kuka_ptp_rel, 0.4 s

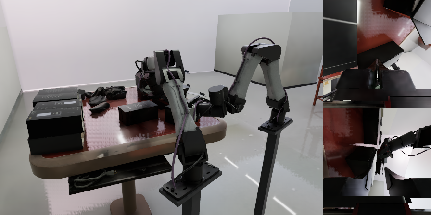R joints 71 116 47 56 53 -80, 287 37 100, 94 30 -15, 14 5 99, 40. L joints -25 139 125 -63 26 -35, 407 19 69, 0 -49 -87, 13 -87 48, 0. Camera -371 769 469, 70 -62 -36, -67 -74 -1

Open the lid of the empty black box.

R: PTP_REL {A1 -1.39, A2 -1.13, A3 1.25, A4 -1.04, A5 -1.11, A6 -0.84}
R: GRIP(40.0)
L: PTP_REL {A1 0.00, A2 0.00, A3 0.00, A4 0.06, A5 -0.03, A6 0.00}
